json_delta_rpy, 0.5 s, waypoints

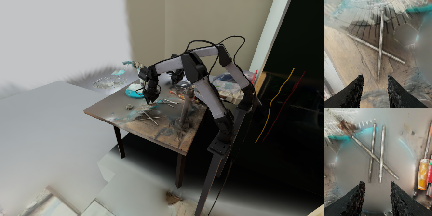R 517 -63 190, 31 8 -95, -3 -99 -10, 35. L 506 240 159, 24 -2 -97, -21 -98 -3, 34. Camera -78 815 645, 53 -64 -55, -77 -64 0

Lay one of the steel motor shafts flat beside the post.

{"right": {"position": {"x": 4.3, "y": 11.1, "z": -33.2}, "rotation": {"roll": -1.2, "pitch": 1.1, "yaw": -1.2}, "grip": 0.36}, "left": {"position": {"x": 1.5, "y": -2.0, "z": -16.6}, "rotation": {"roll": -1.7, "pitch": 0.1, "yaw": -1.3}}}
